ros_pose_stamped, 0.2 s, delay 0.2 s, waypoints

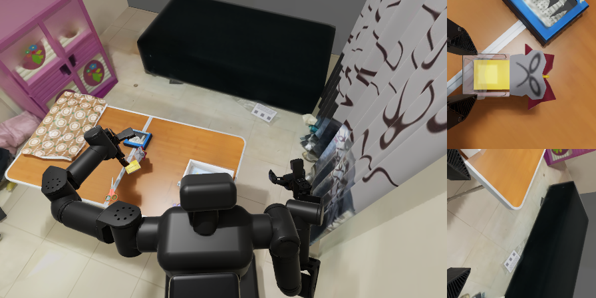R 374 -336 201, 79 19 -58, 25 -97 2, 108. L 469 446 93, 7 -10 -99, -84 -55 -1, 55. Camera -190 -34 1293, 52 -2 -85, -1 -100 2
right_pose: {position: {x: 0.3744, y: -0.3363, z: 0.2008}, orientation: {x: -0.880, y: -0.115, z: -0.458, w: 0.051}}
right_gripper: {position: 0.1080}
left_pose: {position: {x: 0.4691, y: 0.4463, z: 0.0927}, orientation: {x: 0.878, y: -0.475, z: 0.055, w: 0.026}}
left_gripper: {position: 0.0552}

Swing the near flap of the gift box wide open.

left_pose: {position: {x: 0.4549, y: 0.4619, z: 0.0999}, orientation: {x: 0.866, y: -0.412, z: 0.257, w: 0.118}}
left_gripper: {position: 0.0505}
